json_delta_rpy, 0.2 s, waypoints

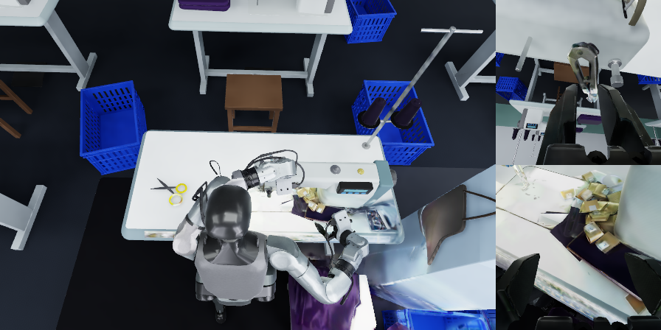R 168 -338 112, 68 44 -59, 49 -87 -7, 82. L 293 -123 293, 50 8 -86, -22 97 -4, 19. Camera -170 -38 1148, 47 1 -88, 7 -100 2

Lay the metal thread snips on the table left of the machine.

{"right": {"position": {"x": 0.0, "y": 0.0, "z": 0.1}}, "left": {"position": {"x": 3.8, "y": 41.6, "z": -0.3}, "rotation": {"roll": 0.6, "pitch": 0.4, "yaw": -0.1}, "grip": 0.00}}
